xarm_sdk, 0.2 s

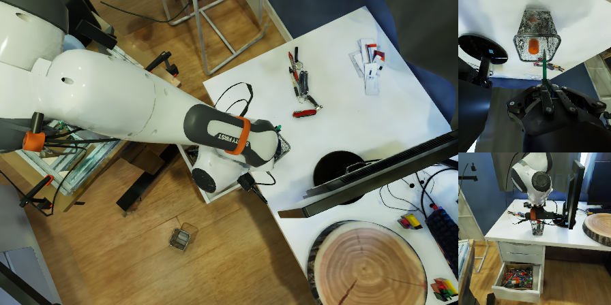R 484 324 189, 13 77 -63, -98 17 1, 9. Camera 526 42 1038, -13 16 -98, 78 63 0
arm.set_servo_cartesian([484.0, 323.6, 188.6, 179.3, 51.1, -100.5])
arm.set_gripper_position(87)

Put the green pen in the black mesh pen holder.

arm.set_servo_cartesian([490.1, 325.0, 153.2, 180.1, 50.1, -100.1])
arm.set_gripper_position(0)
